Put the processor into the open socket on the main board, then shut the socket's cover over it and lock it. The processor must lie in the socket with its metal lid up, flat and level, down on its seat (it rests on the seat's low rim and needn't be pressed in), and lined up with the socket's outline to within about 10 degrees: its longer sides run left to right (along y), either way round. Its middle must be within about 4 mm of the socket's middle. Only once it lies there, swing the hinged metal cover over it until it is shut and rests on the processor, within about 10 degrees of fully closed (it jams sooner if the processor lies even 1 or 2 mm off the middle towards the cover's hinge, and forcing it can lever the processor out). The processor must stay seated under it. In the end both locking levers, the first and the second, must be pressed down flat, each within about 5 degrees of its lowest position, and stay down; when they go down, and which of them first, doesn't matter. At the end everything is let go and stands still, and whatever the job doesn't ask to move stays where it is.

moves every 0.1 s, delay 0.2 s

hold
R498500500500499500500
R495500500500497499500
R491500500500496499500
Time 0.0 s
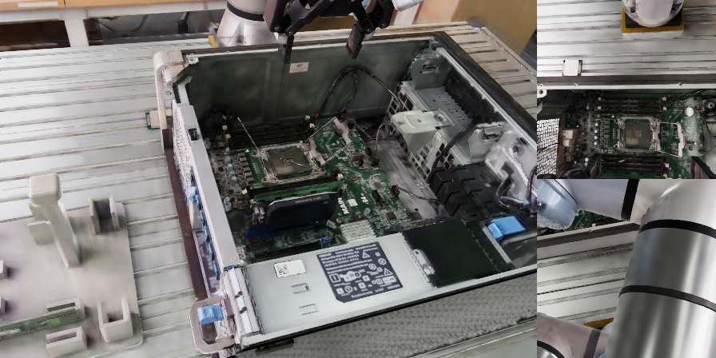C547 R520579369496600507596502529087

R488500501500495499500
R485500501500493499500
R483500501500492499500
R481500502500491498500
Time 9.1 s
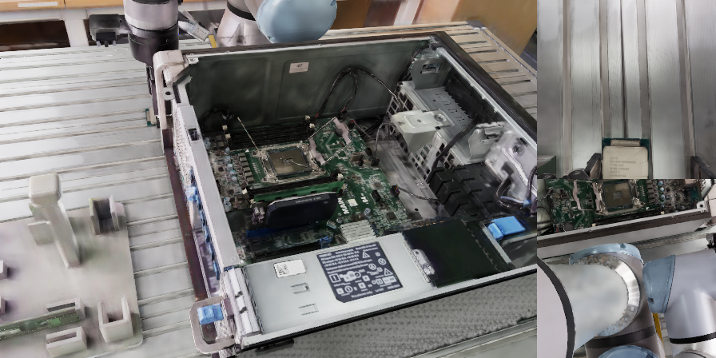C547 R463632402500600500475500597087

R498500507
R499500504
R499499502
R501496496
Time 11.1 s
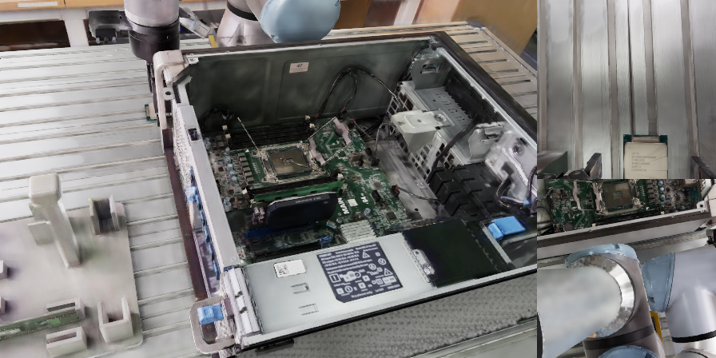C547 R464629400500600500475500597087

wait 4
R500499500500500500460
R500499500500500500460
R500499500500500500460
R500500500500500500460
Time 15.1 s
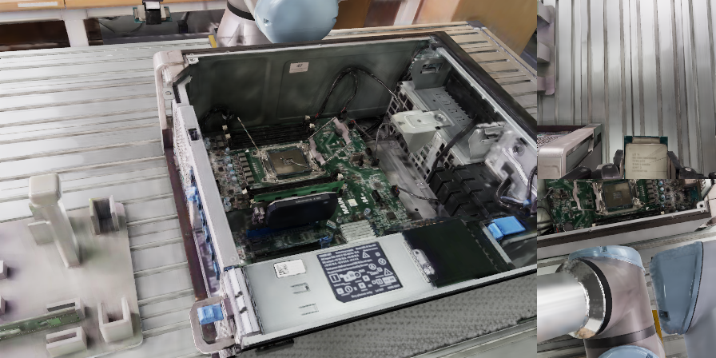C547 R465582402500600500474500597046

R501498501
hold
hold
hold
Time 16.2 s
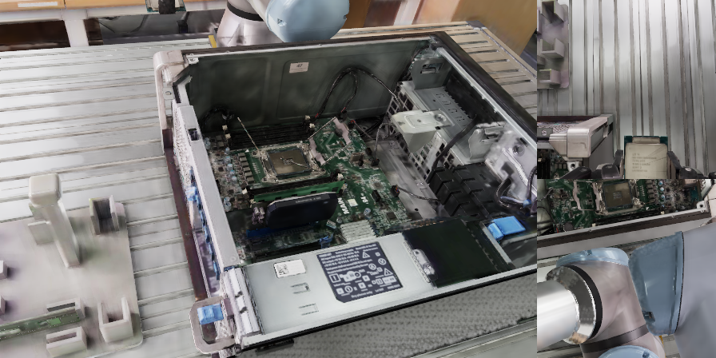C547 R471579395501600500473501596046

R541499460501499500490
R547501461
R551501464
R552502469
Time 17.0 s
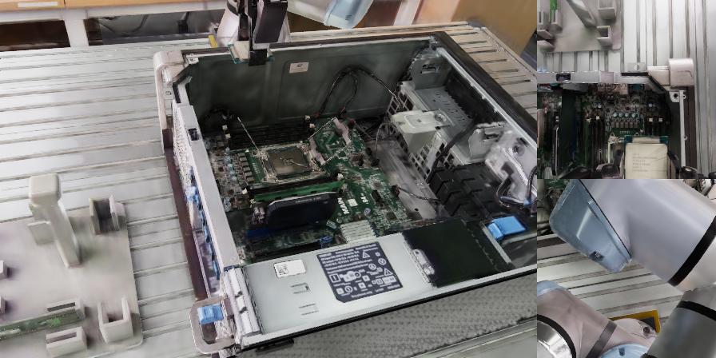C547 R504579371500600500472500596046

R509500497
R502500499
hold
hold
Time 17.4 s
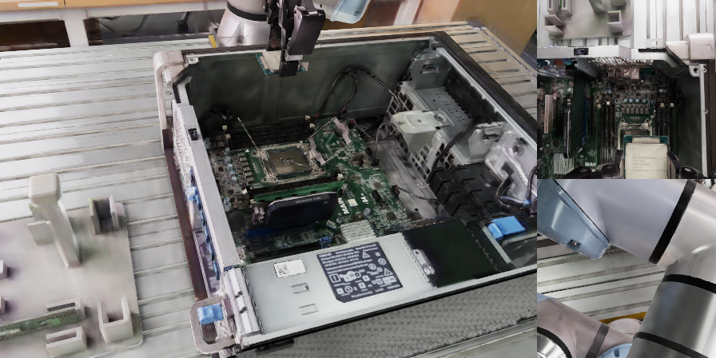C547 R509580369500600501472500596046

hold
R501506498
R506523494
R512545492
R518561494
R520564499
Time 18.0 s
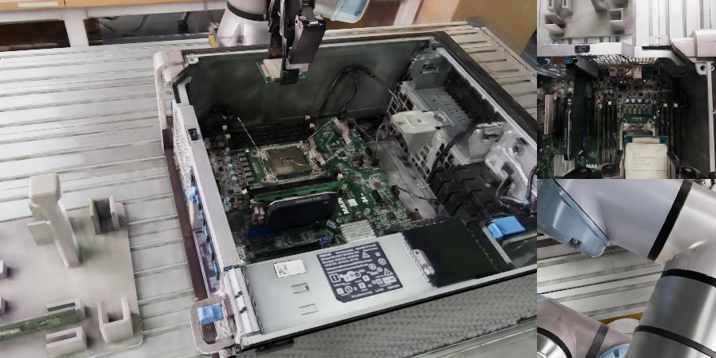C547 R511587367500600500472500596046

R520556504
R514538505
R507518503
R502505501
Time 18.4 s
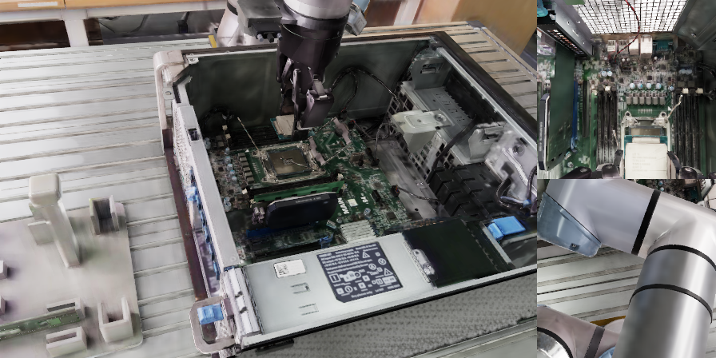C547 R518607367500600500472500596046

hold
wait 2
R500506501
R500511502
R499514502
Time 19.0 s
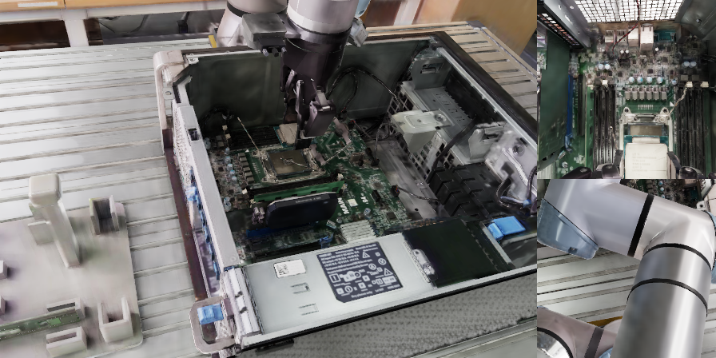C547 R518608367500600500472500596046

R499512501
R499511500
R500510500
R500508501
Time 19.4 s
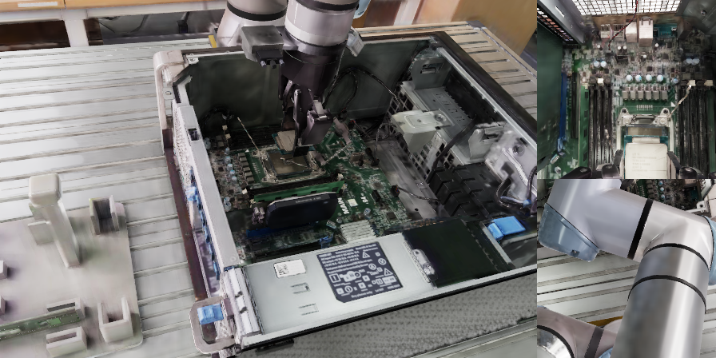C547 R518613368500600500472500596046

R500507501
R499507501
R499507501
R499507501
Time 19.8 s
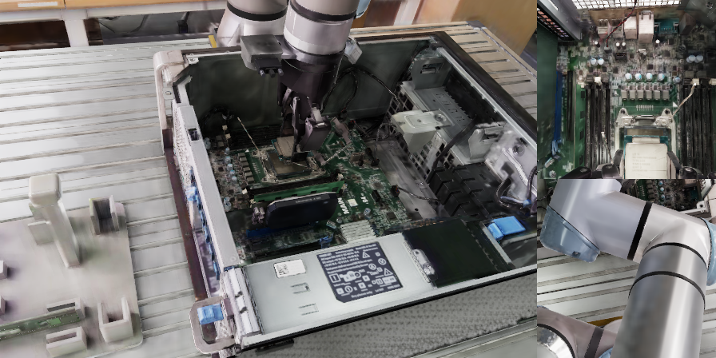C547 R518616368500600500472500596046

R500506500
R500505500
R500504500
R500504501
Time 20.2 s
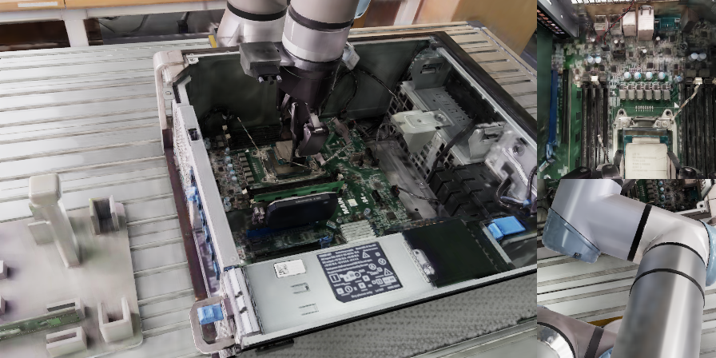C547 R518618368500600500472500596046

R500504501500499500490
R499504500
R499504500
R499503500
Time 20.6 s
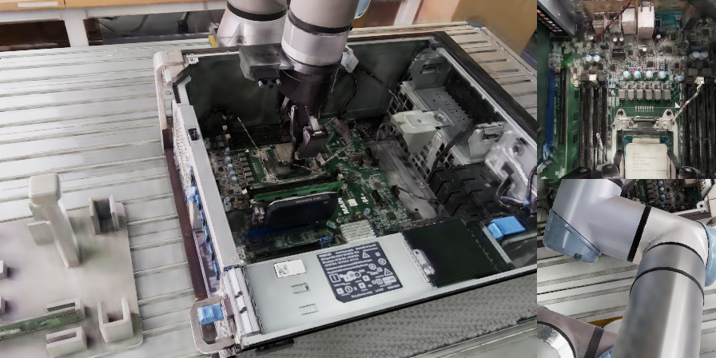C547 R518619368500600500471500596046

R500503500
R500503500
R500503500
R500503501
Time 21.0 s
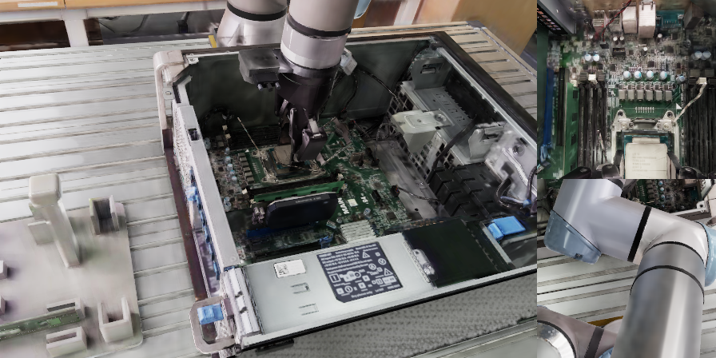C547 R518620368500600500471500596046

R500503501
R500503501
R500503500
R500503500
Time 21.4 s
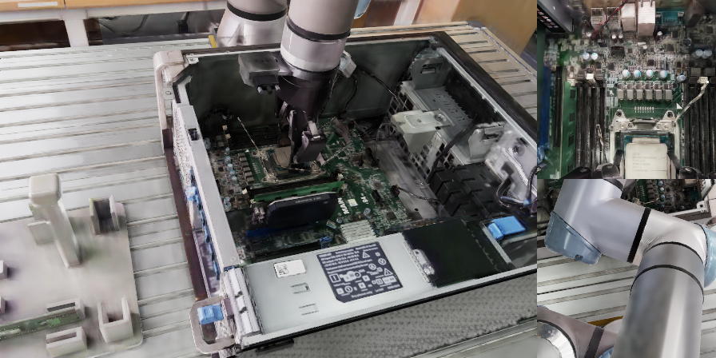C547 R518621368500600500471500596046

hold
hold
hold
hold
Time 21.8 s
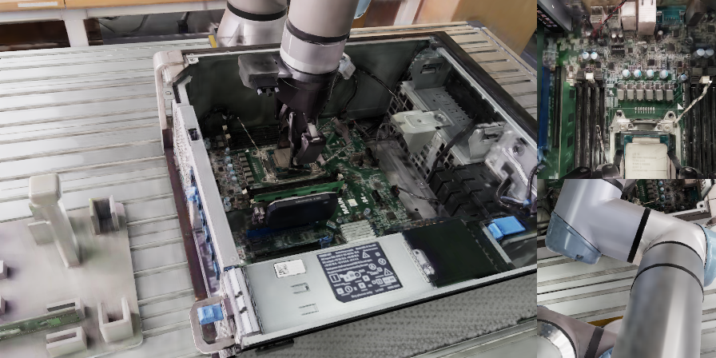C547 R518622368500600500471500596046

R500500500500500500514
R500500500500500500507
R500500500500500500507
hold
R501499497
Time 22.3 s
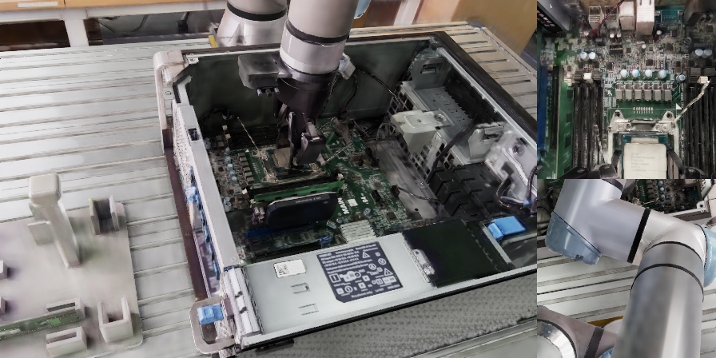C547 R517622369499600501471498596054

R501499497
R501499497
R501499497
R500499497
R500499497
R500499497
R501499497
R501493497
R500487497
R500487497
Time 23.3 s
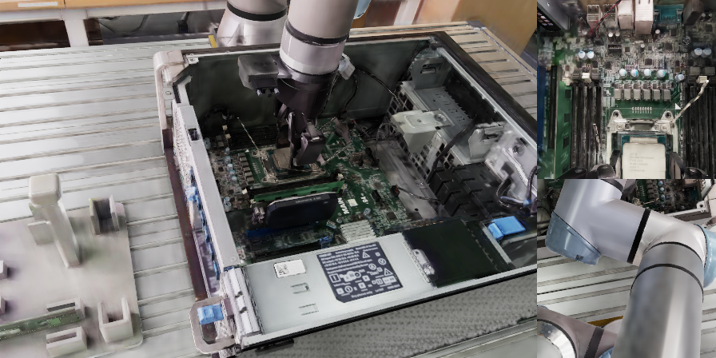C547 R518622369500600501471499596052

R500487497
R500486497
R500482497
R500482497
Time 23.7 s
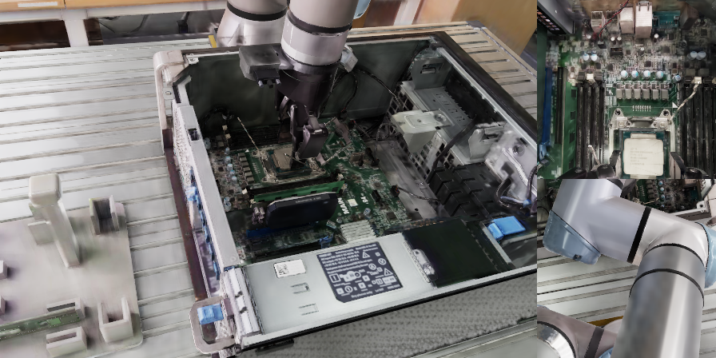C547 R518617369500600501471499596053

R500482497
R500486497
R500492498
R500497498
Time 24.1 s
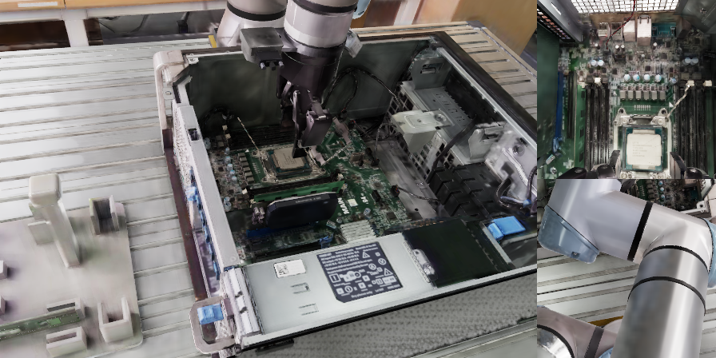C547 R518611368500600501471499596053

R500498498
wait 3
R501499499
R501499499499503500500
R503498499499506500500
R504498499499510499500
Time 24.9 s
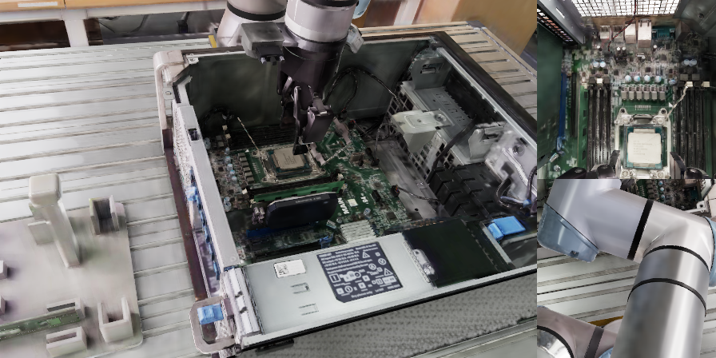C547 R518611368500600501471499596053

R506497499499512499500
R507496499499515499500
R508495499499518500500
R508495499499520500500
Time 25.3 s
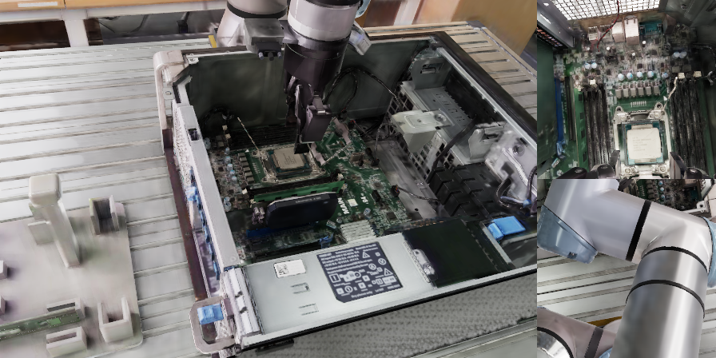C547 R520611369500600500486500599052

R509494499499522500500
R509494499499524500500
R510494500499525499500
R510495501500526499500
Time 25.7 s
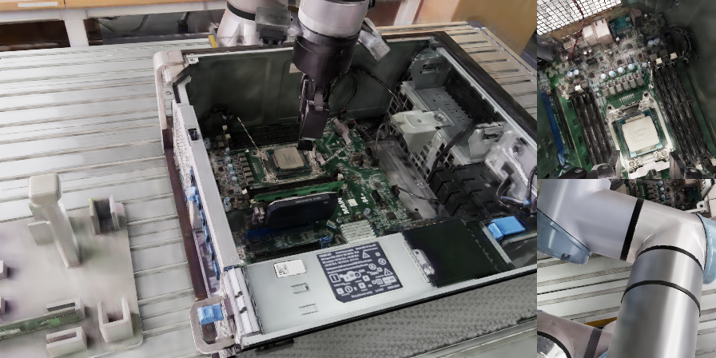C547 R523609369500600500513500599053

R511495502500526499500
R511495502500527500500
R511495503500527500500
R510495503500527500500
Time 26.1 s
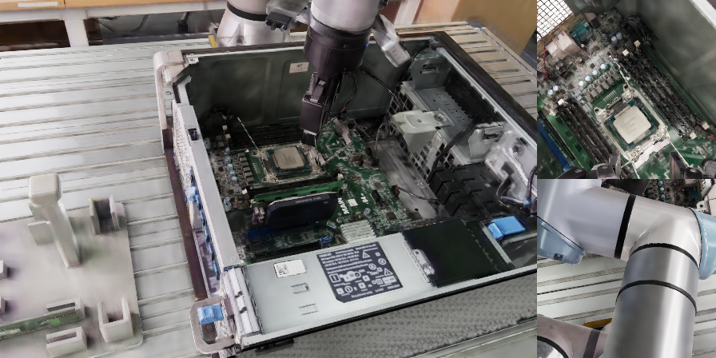C547 R527607370501600499549500587053

R510495504500526500500
R510495504500526500500
R510495504501525500500
R509496503501523500500
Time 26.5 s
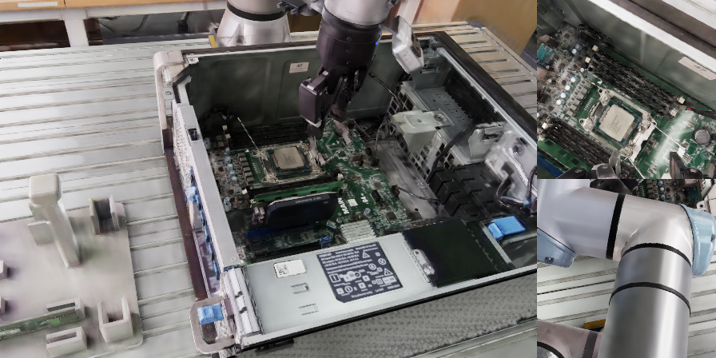C547 R530606371501600499572500569053

R508496503500521500500
R507496503500519500500
R506496503500518500500
R505497503501515501500
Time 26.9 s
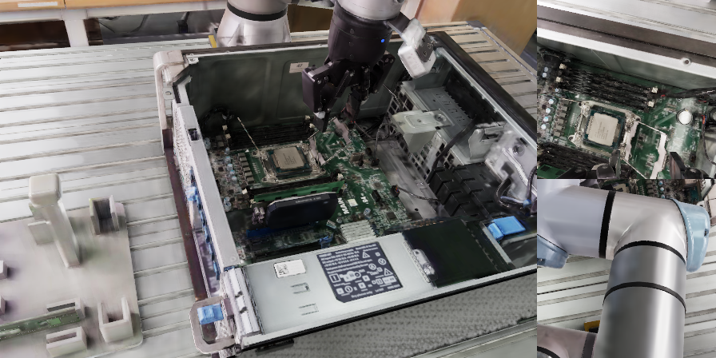C547 R534604373501600500590500544053

R504498502500512501500
R503498501500508500500
R502499501500505500500
hold
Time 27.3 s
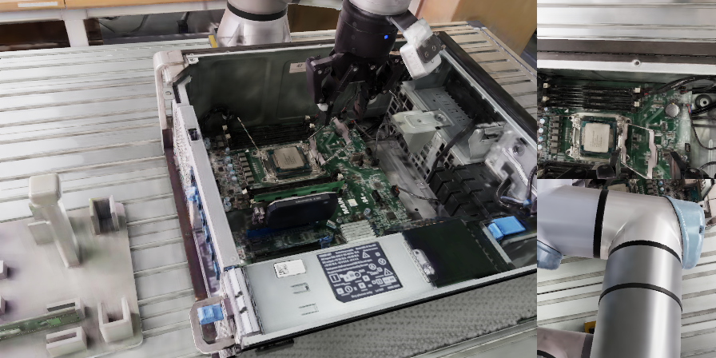C547 R535604373500600500595500531053

hold
hold
hold
hold
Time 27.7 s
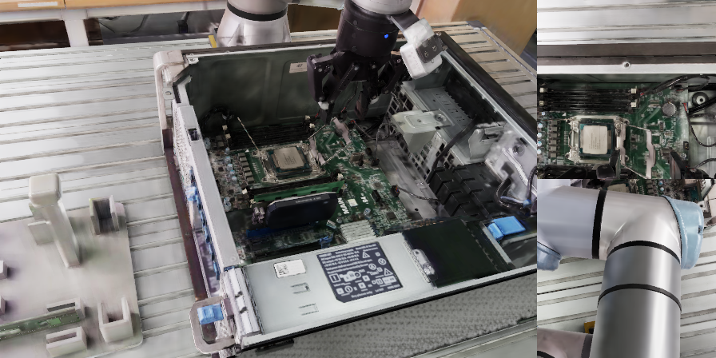C547 R535604374500600500596500529053

R501506500500500500477
R503512500500500500477
R504515501500500500478
R503515501500500500494
R500515501
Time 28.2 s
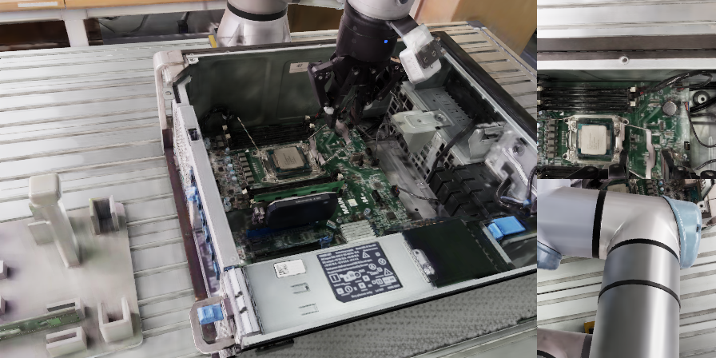C547 R536607373500600500596500530030

R494509499
R489501498
R488497497
R488496496
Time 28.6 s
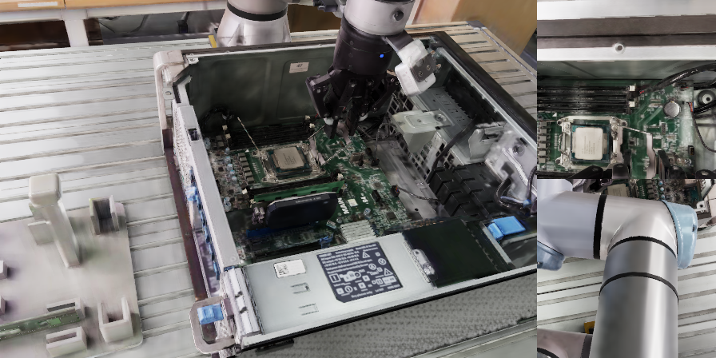C547 R534610373500600500596500530030

R486497496
R485496495
R485497495
R485498495
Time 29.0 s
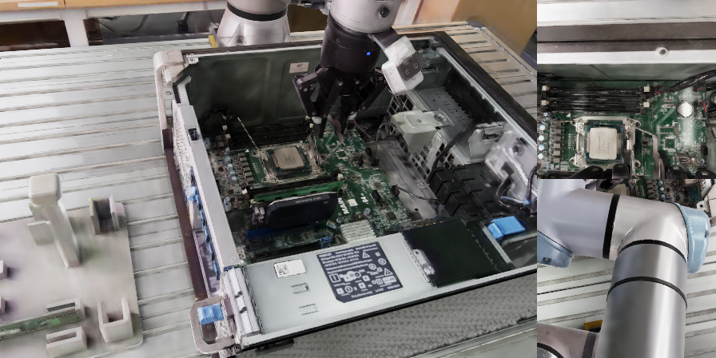C547 R530609372500600500596500530030

R486499496
R487500497
R488501497
R487505496
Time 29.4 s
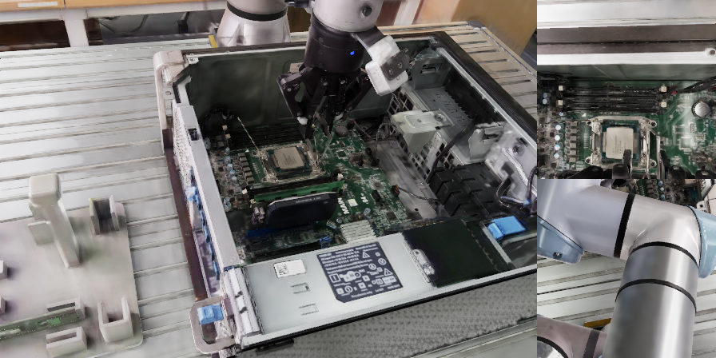C547 R525608370500600500596500530030

R487508496
R491507498
R492508499
R492509499
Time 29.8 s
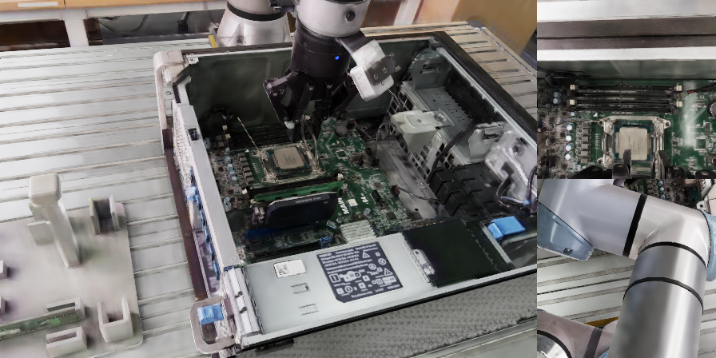C547 R520610368500600500596500530030

R490513498
R491513498
R494510499
R495509500
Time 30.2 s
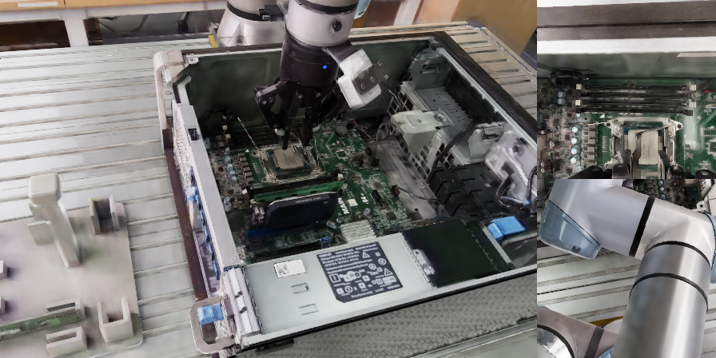C547 R517613367500600500596500530030

R495509500
R495509500
R495507500
R494505499
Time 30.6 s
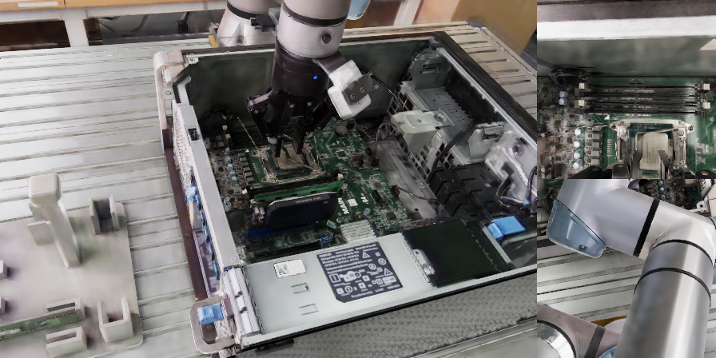C547 R515616367500600500596500530030

R492503499
R492501499
R495500499
R495497499
